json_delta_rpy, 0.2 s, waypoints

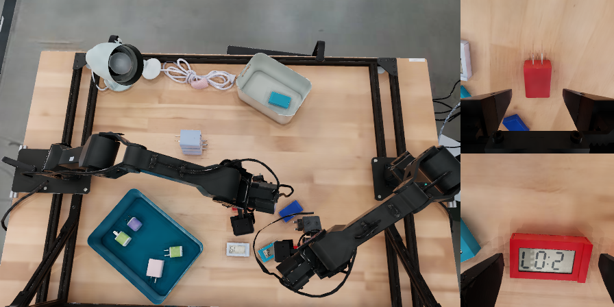R -209 -197 31, 1 -1 -100, 6 -100 1, 69. L -83 -24 54, 4 -17 -98, 98 19 0, 70. Camera -229 -3 999, 28 1 -96, 2 -100 -1

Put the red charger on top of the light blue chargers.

{"right": {"position": {"x": 6.1, "y": 2.7, "z": 5.9}, "rotation": {"roll": 0.5, "pitch": -0.1, "yaw": 10.0}, "grip": 0.94}, "left": {"position": {"x": 0.5, "y": 1.0, "z": -22.3}, "rotation": {"roll": 0.0, "pitch": -0.1, "yaw": 0.3}, "grip": 0.75}}
